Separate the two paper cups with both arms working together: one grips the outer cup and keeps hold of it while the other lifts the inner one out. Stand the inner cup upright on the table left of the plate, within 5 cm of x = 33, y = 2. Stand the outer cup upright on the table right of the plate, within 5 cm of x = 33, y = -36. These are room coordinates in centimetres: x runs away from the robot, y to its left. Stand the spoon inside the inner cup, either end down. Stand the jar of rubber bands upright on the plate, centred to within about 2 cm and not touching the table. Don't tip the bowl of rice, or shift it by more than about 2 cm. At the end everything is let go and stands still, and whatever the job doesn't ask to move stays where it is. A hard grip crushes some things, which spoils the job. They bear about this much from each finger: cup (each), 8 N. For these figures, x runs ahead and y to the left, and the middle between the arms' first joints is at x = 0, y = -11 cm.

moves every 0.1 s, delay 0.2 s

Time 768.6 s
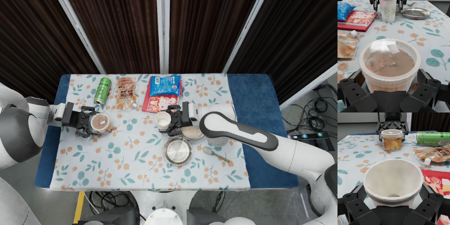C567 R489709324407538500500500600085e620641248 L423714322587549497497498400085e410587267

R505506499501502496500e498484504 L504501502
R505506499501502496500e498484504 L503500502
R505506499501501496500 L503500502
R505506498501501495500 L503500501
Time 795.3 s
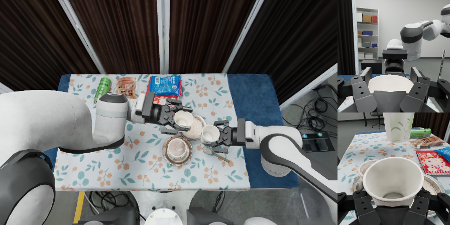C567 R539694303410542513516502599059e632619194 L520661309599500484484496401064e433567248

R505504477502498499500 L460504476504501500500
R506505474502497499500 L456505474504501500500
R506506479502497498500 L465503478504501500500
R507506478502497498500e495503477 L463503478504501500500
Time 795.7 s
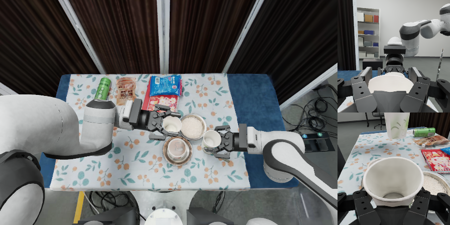C567 R539694297410541512515503599059e631619189 L510664305599501486486496401064e430566246

R507507476502497498500e494503475 L462504477504501500500
R506506473502497498500 L457505475504501500500
R505504479 L465502479504501499500
R505505479502498499500 L463502478504500499500
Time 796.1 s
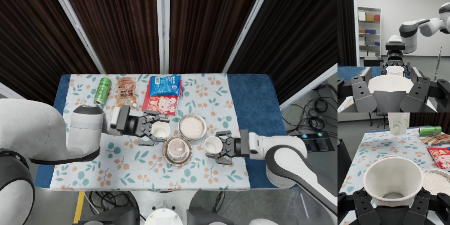C567 R541696291409541509512503599059e630619184 L499667300599501488488495401064e427565245

R505507478502497499500e493506477 L462503477504501499500
R506509475502496499500e493506476 L457505474504501500500
R505508481502497499500 L466502479504501499500
R504509486503499499500 L465502479504500499500
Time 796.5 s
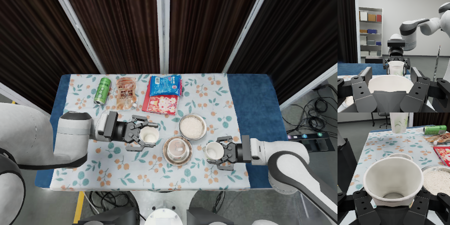C567 R542697285409541507510505599059e628620178 L488670296599501490490496401064e423565244

R503511490503499499500 L463503477504500499500
R502514491503498499500e498515489 L458505475504501500500
R502512493504498499500e499517489 L466502479504501499500
R502514496504499500500 L467508480504500499500
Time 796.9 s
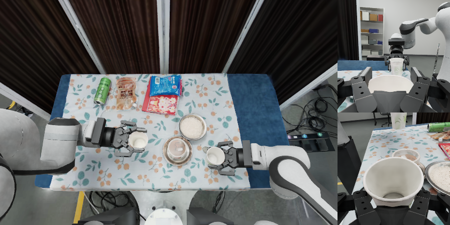C567 R543699281409542506509505599059e627620175 L478673292600502492492496400064e420565244

R501515500504500501500 L468514480504501499500
R501514503504500502500 L471516480503501499500
R501515506504500502500 L476527484503501498500
R501515509504501502500e503532497 L483534487502502497500
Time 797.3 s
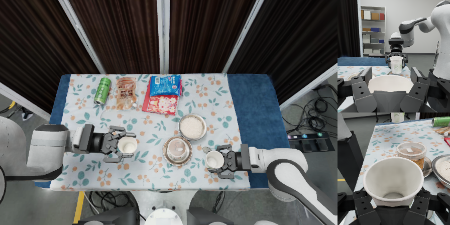C567 R543704278410544504508506600059e627621174 L468675288600503494495497400064e416565244

R500513510505500502500e503532497 L489531489502503497500
R499511511504500502500 L493532492502504498500
R499508511504501502500 L494531496503504499500
R499508510503500502500 L494528497503504499500
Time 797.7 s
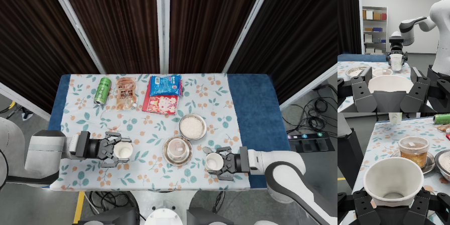C567 R543708277410544505508505600059e627624174 L464682285600502497497497400064e413569249

R500508510503500501500 L495526497503504499500
R500507509503500501500 L496520497503504499500
R500506509503500501500e502521499 L496518497503504500500
R500505509503500501500 L496516497503504500500
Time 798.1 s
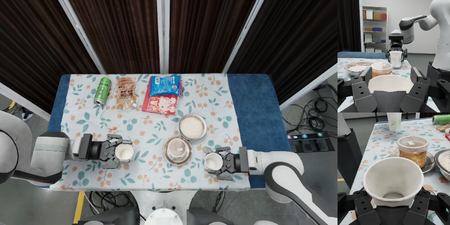C567 R543709277410543505508505600059e628626173 L464689285600501497497496400064e411574255

R500504509503500501500 L496515497504504500500
R500503509503500501500 L497513497504504500500
R499502508 L497514496504504500500
R499501506 L498515496503504499500
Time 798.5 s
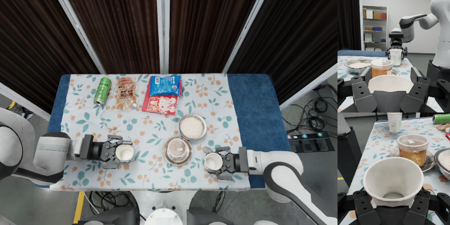C567 R543710278410543505508504600059e628628173 L463692285600501497497496400064e410576257

R499500503 L498513496503504499500
L497511496503504499500
L497509497503504499500
R501501498 L497507497504504500500
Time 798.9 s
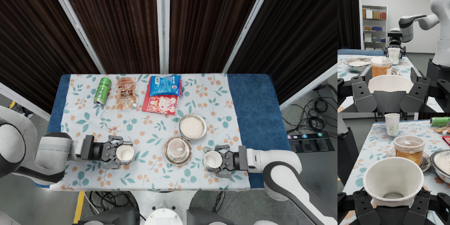C567 R543710280409541507508502600059e628632173 L463694285600501496496496400064e410578259

R501501497 L497506496504504500500
R501501498 L497505496504503500500
R501501498 L497505496502503500500
R501501498 L498504497
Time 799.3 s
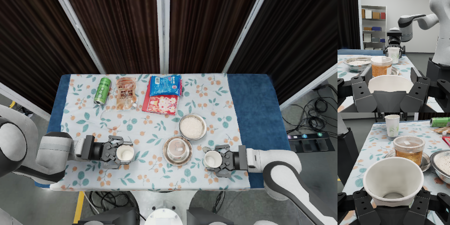C567 R543710280409541507508502600059e628633173 L463695285600501495495498400064e410579260

R501501498 L498503499
R502501498
R502500498
R502500498
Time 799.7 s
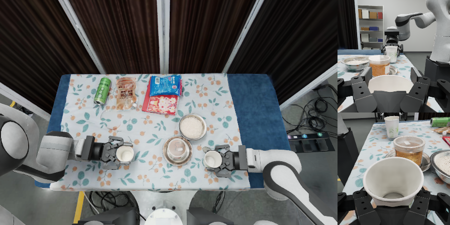C567 R543710280409541506508502600059e628632173 L463697284600502493493499400064e409580261

R502500498 L500498499
R501500498 L500498499
L500498499
L500498499
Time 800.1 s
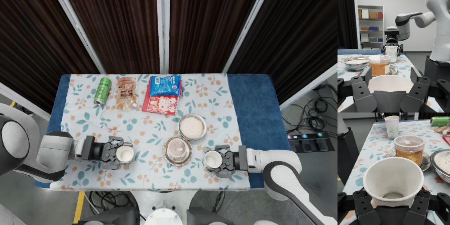C567 R543710280409542506508502600059e628632173 L463697284600502493493499400064e409580261

L501498499
R498499499 L501498499
R498499499 L501498499
R498499499
